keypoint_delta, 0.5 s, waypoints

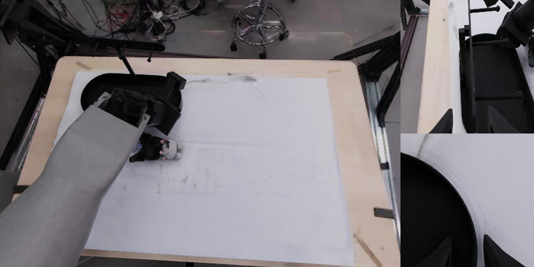R -95 534 245, 28 88 37, 79 0 -61, 29. L -328 365 366, 83 54 -11, -14 1 -99, 30. Camera 555, -3 94 33, 100 3 0

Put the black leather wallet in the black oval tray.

R496448496496500504503500498 L462474505499500496500501505
